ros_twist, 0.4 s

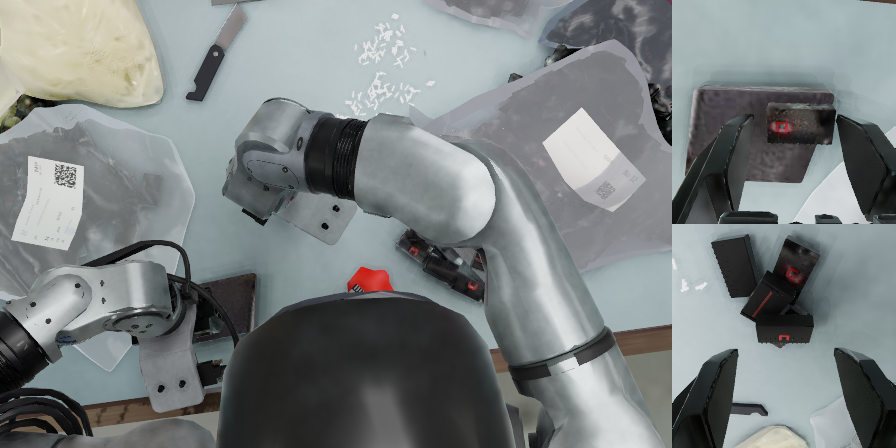R 272 72 59, 24 1 -97, -76 63 -19, 54. L 115 178 29, -18 -3 -98, -12 99 -1, 48. Camera 109 18 698, 16 -1 -99, -9 -100 0

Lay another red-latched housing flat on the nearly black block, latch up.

right_twist: {linear: {x: 0.000, y: 0.000, z: 0.000}, angular: {x: 0.00, y: 0.00, z: 0.00}}
right_gripper: {position: 0.055}
left_twist: {linear: {x: 0.008, y: 0.002, z: 0.050}, angular: {x: -0.01, y: 0.00, z: 0.03}}
left_gripper: {position: 0.049}
